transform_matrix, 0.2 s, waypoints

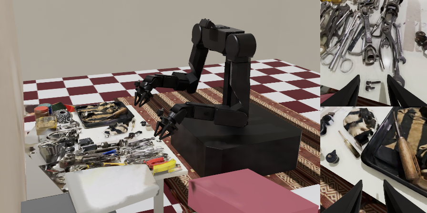R 422 -189 79, 61 36 -70, 50 -86 0, 34. L 425 172 33, 74 17 -65, 24 -97 1, 43. Camera 994 1746 803, -32 -88 -34, -94 34 0
right matrix: 0.609 0.504 0.612 0.422 0.352 -0.863 0.361 -0.189 0.711 -0.004 -0.703 0.079; gripper: 0.034
left matrix: 0.630 0.236 0.740 0.425 0.158 -0.972 0.175 0.172 0.761 0.007 -0.649 0.033; gripper: 0.043

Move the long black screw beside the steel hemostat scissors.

right matrix: 0.605 0.505 0.616 0.422 0.349 -0.863 0.365 -0.189 0.716 -0.006 -0.698 0.080
left matrix: 0.634 0.220 0.741 0.423 0.145 -0.976 0.165 0.175 0.759 0.003 -0.651 0.021; gripper: 0.045
